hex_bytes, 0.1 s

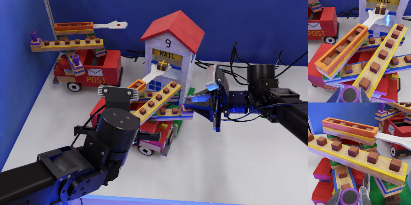R 107 508 474, -94 25 21, 21 0 98, 18. L -54 475 388, 9 43 90, 99 0 -10, 18. Camera 701, 2 73 68, 100 -3 0

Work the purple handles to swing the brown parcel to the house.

7FB7ED7F17D97F980DD31800800800800800800D1A
